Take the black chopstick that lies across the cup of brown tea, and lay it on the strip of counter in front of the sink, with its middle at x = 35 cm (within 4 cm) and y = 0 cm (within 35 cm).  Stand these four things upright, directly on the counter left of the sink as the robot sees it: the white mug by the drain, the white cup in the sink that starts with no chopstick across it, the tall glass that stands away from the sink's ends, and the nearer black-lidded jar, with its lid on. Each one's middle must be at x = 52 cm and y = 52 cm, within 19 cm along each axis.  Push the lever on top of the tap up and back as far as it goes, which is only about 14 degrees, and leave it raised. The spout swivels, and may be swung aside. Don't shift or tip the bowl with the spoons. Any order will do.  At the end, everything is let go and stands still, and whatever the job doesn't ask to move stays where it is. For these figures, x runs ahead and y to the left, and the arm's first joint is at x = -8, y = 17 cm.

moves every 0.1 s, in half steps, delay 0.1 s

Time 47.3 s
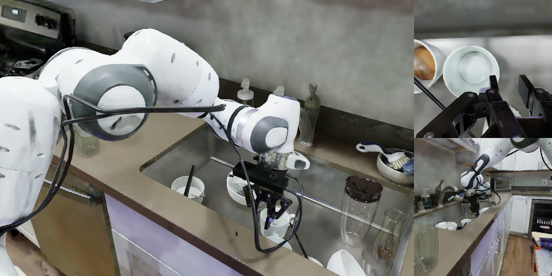C532 R539671413489596475420507560030e459551369

R516518503505494497500
R516518503506494495500
R516520501507494496500
R515522500507494496500
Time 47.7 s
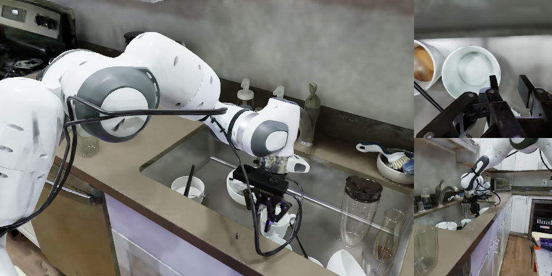C532 R539673413489596475420507560030e460552369

R513518500505494497500
R511512499505494497500
R510506501505494497500
R512502502507494496500
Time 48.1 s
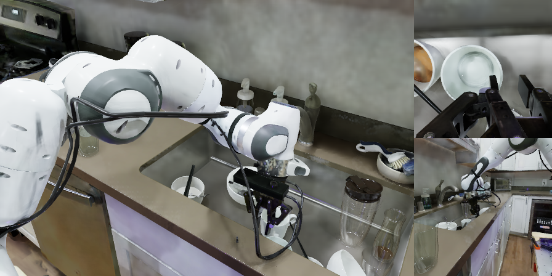C532 R539675413489596475420507560030e460553369

R512502503507494496500
R512502502507494496500
R506502500505496497500
hold
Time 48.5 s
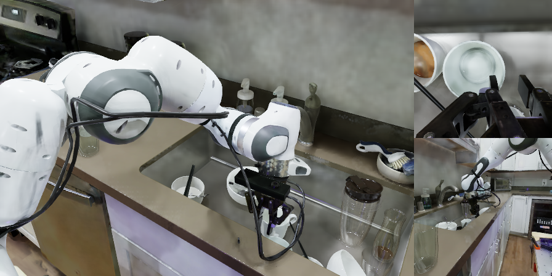C532 R541675413491597476419507559030e460553369

hold
R496498501
R495496503
R495494503
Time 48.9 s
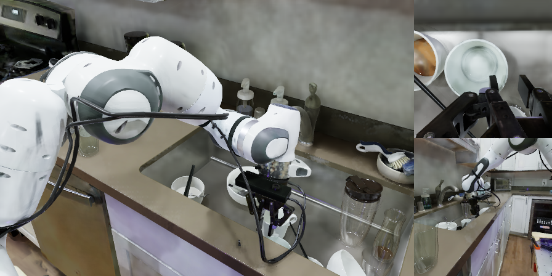C532 R542676413492597477419507558030e460553369

R495494503
R495496503
R496498501
hold
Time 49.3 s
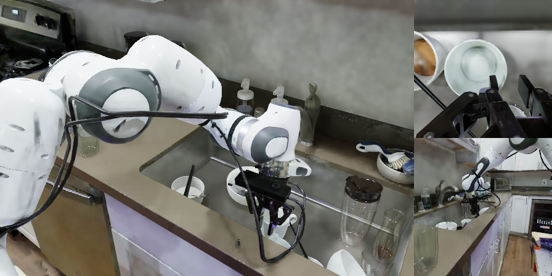C532 R541675413492597477419507558030e460552369

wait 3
R499520496
R498540491499500498500
R497558489
R500570487497500495500
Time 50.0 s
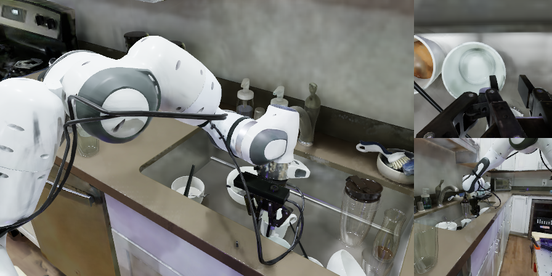C532 R540677412491597477419506558030e460552369

R503568488
R505562491497500495500
R508548494497500495500
R507538496497500495500
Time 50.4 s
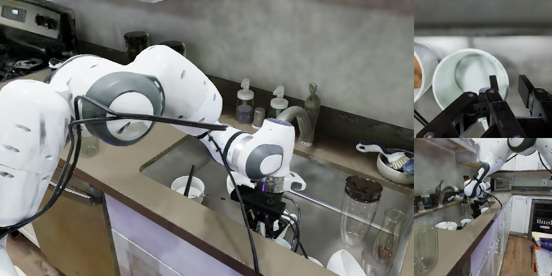C532 R539686410492597477419507558030e461554370

R509528497497500495500
R509522498497500495500
R511518499495500494500
R511516499495500494500
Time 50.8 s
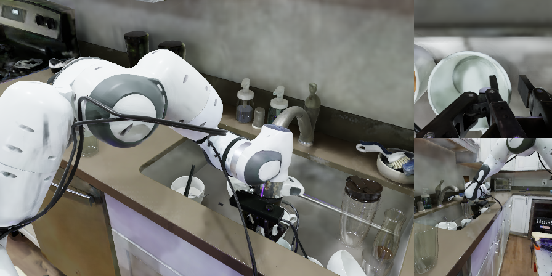C532 R539689410493597478419507558030e462555371

R511514499495502494470
R511514499497502495470
R511512499497502495474
R511512499497502497484
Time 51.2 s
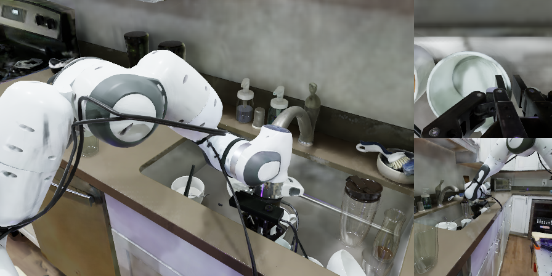C532 R539689410493597478419508558012e462555371

R507512498495502496492
R507512498495502496493
R507512498496500499493
R506510500
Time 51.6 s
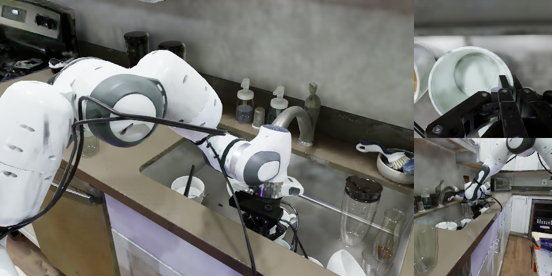C532 R539689410494597477419509558008e462555371

R507510498
R505510497
R505510497
R501486498
R496462499
R485434502
R474408503
R468394503
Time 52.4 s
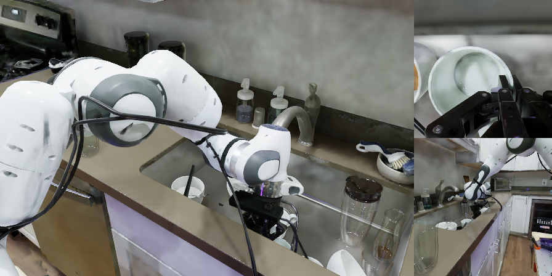C532 R540688410495597476419510558008e461555371

R460390503
R459402498
R458416494
R465438492
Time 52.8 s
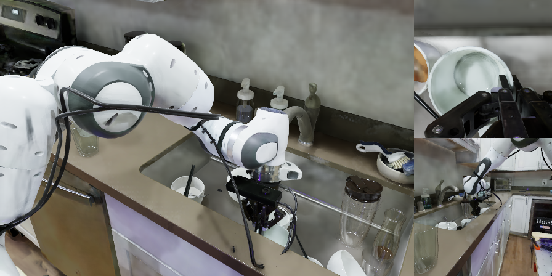C532 R537677412495597477419510558008e457550369

R472454490
R476466489
R480470490
R481470492
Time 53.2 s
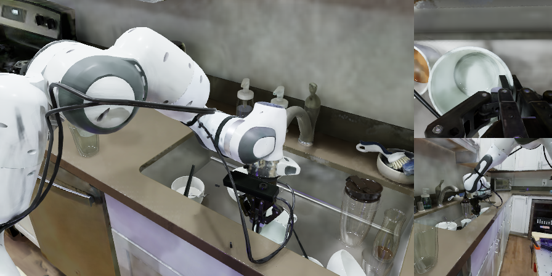C532 R536674411495597476419510558008e455547367

R485470495
R488476498
R492488500
R496498501
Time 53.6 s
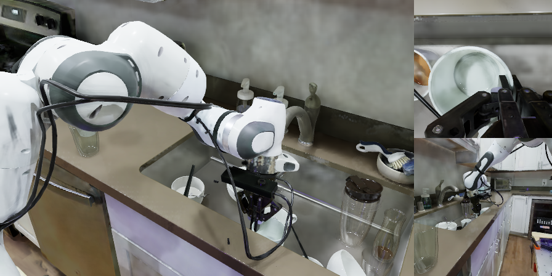C532 R534670410494597476419510558008e454545366

R500506500
R502508501
R504506501
R505504504
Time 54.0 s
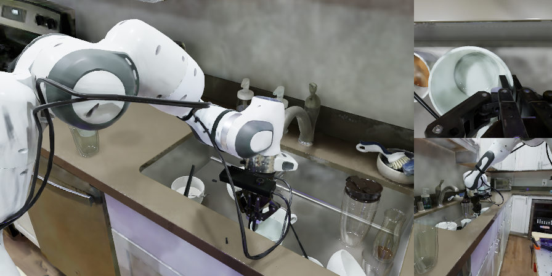C532 R533670410494597476419509558008e453545365

R505504504
R505504504
R507504504
R508504502
R508504502
R507502504
R507502504
R507500504
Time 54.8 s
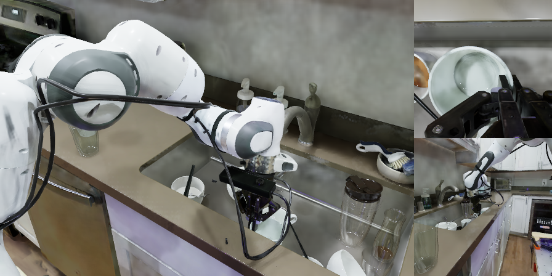C532 R533670410494597476419509558008e453545366

R506500502
hold
hold
hold
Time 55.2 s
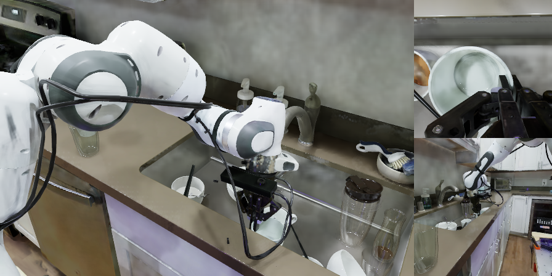C532 R534671410494597476419510558008e454545366

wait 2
R485488516501502498493
R471474533501506498493
R449452558501510498493
R429430577500514500493
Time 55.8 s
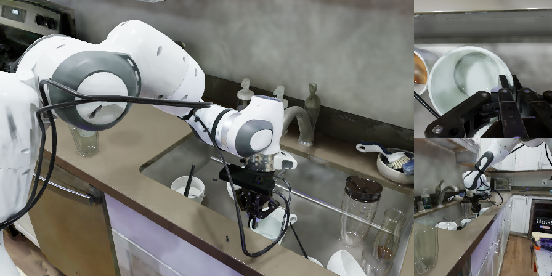C532 R533670413495597477420510559008e453545366

R417422575499514502493
R415424567499514504493
R418432557501514504493
R419440549501514504492
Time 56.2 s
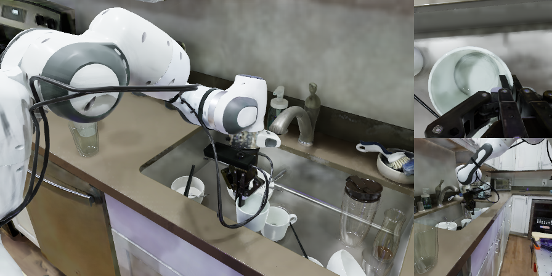C532 R523661426495597477423511563008e448543367

R417442546500514506493
R415444546500514506493
R411444547502514507493
R407446545502514507493
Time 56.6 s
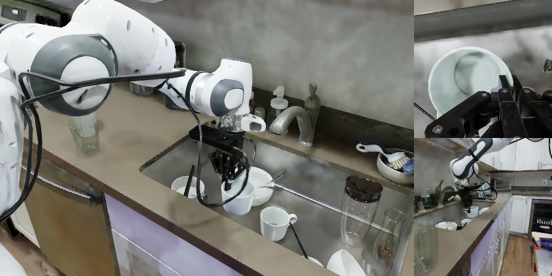C532 R514654434495597478427511567008e444540367

R406446541500514506493
R403448538500514506492
R401450537500516506493
R400452535502516507493
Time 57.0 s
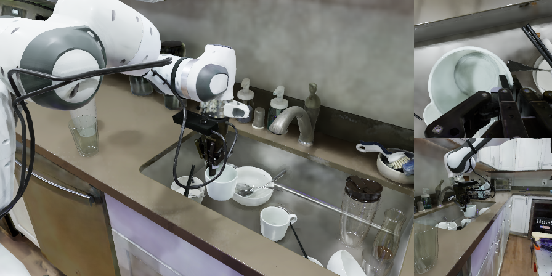C532 R503648442494598479431511572008e440538366

R397452532502516507493
R396454527500516506493
R393456524500516506493
R392458520500514508493
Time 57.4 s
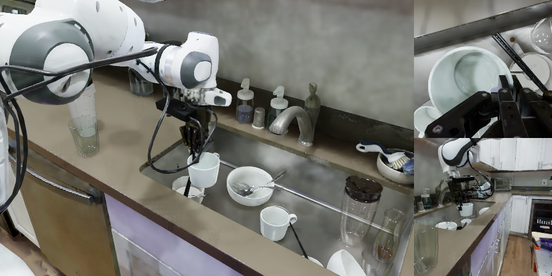C532 R491642449492598481436510576008e436536365

R389460517500514508492
R390462513500514508493
R388464513500514506493
R386466512500516506493
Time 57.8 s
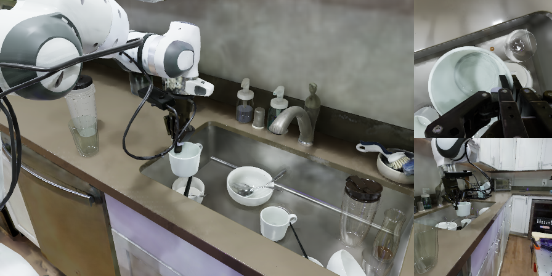C532 R478637455491598482441509580008e432535365

R386468510500516506493
R386470510500516508493
R387470508500516508493
R389472509500518508493
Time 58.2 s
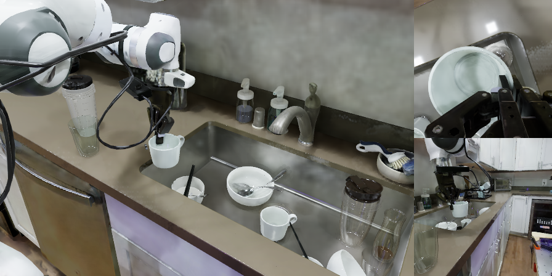C532 R464633460490598484447508584008e429533363

R388476511498516506493
R386480510498512506493
R388484513498510508493
R391494516498510508493
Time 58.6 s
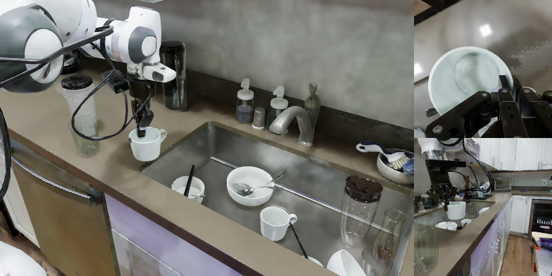C532 R451630465489598485452508587008e426533363

R396506519498512508493
R408522521498512506493
R421536520500510506493
R437542521500510506493
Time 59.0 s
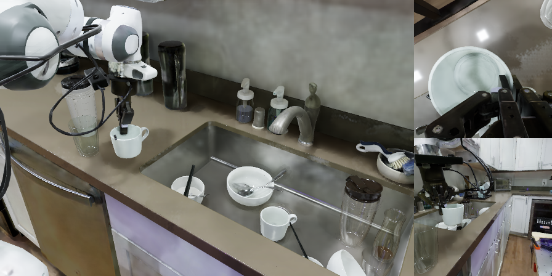C532 R437631468488598485456508589008e423533364

R454546514500508506492
R469544505500506506493
R475538501500504506493
R478532498500504506493
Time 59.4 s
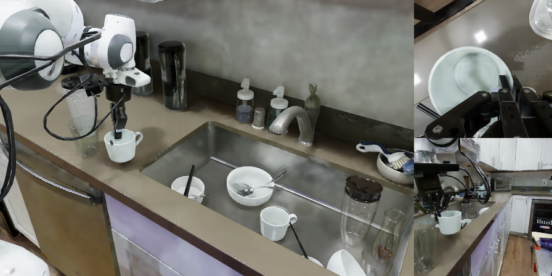C532 R433637471488598485458508590008e423535368

R478522496502502507493
R478520496502502507493
R479520494502502507493
R479520494500502506493
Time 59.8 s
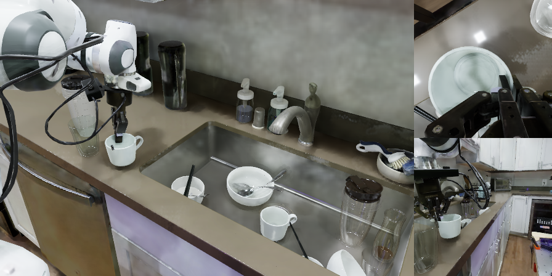C532 R433640471487598486458508591008e424535369

R479524494500502506493
R479520494500502506493
R479514494500502506493
R479508494500502506493
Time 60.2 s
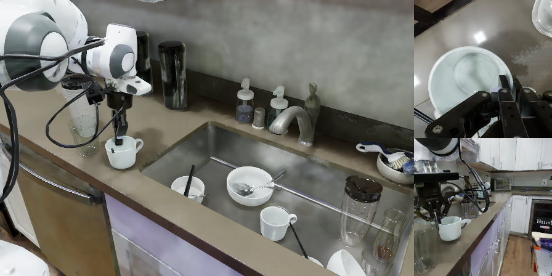C532 R433643471487598485458508591008e424536369

R481504494501502504492
R480504496503502505492
R480504496503502505493
R483502493
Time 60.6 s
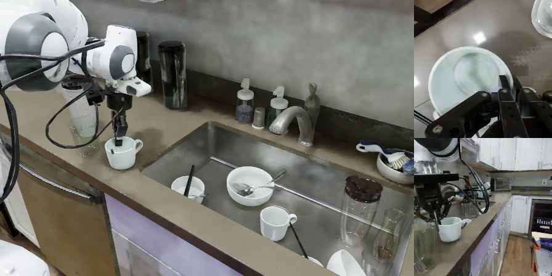C532 R432643472486598486459507591008e424536370

R488504492
R493504489
R497504491
R500504492
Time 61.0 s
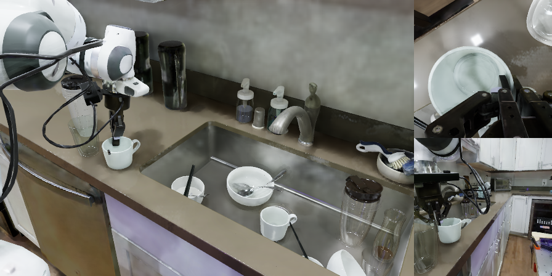C532 R430643471485598487459506591008e423535369

R502504494
R503504497
R502504499
R502504499
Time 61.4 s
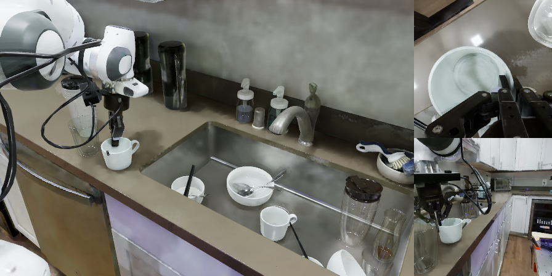C532 R430643471485598487460506591008e423535368

R502504499
R502504499
R502504499
R502504499
R502504499
R502504499
R502504499
R502504499498498501522
R502504499498498501522
R502504499498498499521
R502496507500500500511
